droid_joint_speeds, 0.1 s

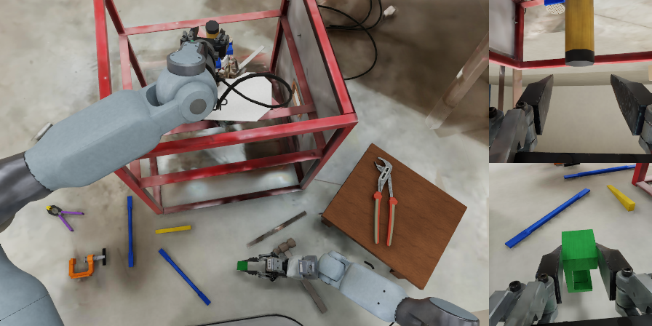R joints -66 37 -26 82 18 32 -29, 208 -88 108, 17 89 -41, 98 -19 0, 29. L joints -42 -69 62 -87 51 -22 60, 705 -54 677, 84 -19 -51, 22 97 0, 52. Camera 170 -26 1297, 32 -9 -94, -14 -99 5

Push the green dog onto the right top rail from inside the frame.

[0.14, -0.13, 0.05, 0.18, 0.30, 0.23, -0.36, 1.00, -0.16, 0.33, -0.16, -0.01, -0.31, -0.50, -0.31, 0.49]
